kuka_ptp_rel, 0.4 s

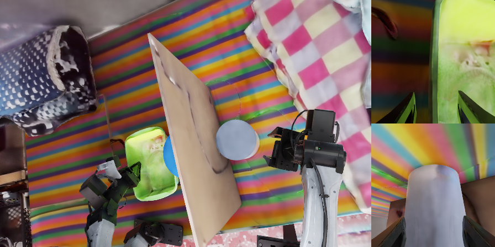R joints -7 99 72 -60 -38 96, 327 -168 113, 11 60 -79, -98 20 2, 60. L joints 36 61 23 -18 21 6, 237 325 52, 63 0 -78, 30 -92 24, 45. Camera 302 -193 871, 11 36 -93, 4 -93 -35

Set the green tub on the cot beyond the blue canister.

R: GRIP(59.7)
L: PTP_REL {A1 2.73, A2 -3.58, A3 5.93, A4 -11.21, A5 1.58, A6 2.68}
L: GRIP(45.4)
